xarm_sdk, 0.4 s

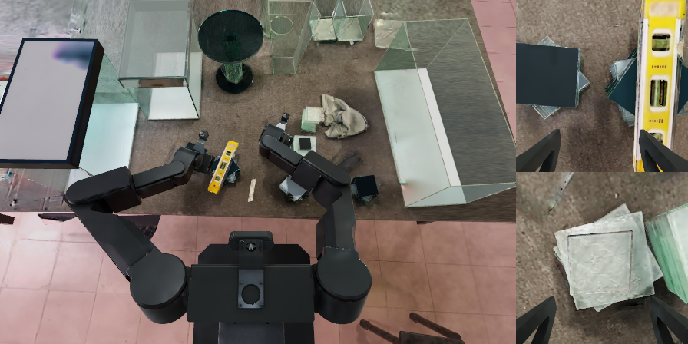R 540 -99 69, 24 -13 -96, -45 -89 1, 77. L 428 187 147, 29 -10 -95, -34 -94 -1, 64. Camera 30 -9 1179, 33 -1 -94, -1 -100 1
right.set_servo_cartesian([539.7, -99.3, 68.7, 179.5, -15.7, -26.8])
right.set_gripper_position(652)
left.set_servo_cartesian([428.2, 187.5, 146.5, -179.6, -17.7, -20.3])
left.set_gripper_position(548)

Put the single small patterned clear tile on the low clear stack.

right.set_servo_cartesian([525.5, -105.4, 120.2, 180.7, -23.0, -21.0])
right.set_gripper_position(662)
left.set_servo_cartesian([428.1, 187.5, 146.4, -179.5, -17.7, -20.3])
left.set_gripper_position(552)
